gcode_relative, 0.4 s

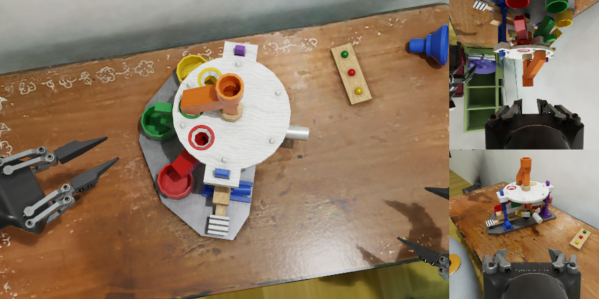R 384 -241 156, 41 70 -58, 86 -52 -2, 75. L 445 145 265, 50 -85 -14, 86 51 0, 27. Camera 308 -7 864, 23 2 -97, 0 -100 -2

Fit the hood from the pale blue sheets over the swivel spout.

T1 G91 G1 X-21.0 Y-36.7 Z-21.7 A-0.7 B0.7 C-4.2 S75.8
T2 G91 G1 X0.0 Y0.0 Z0.0 A0.0 B0.0 C0.0 S28.1
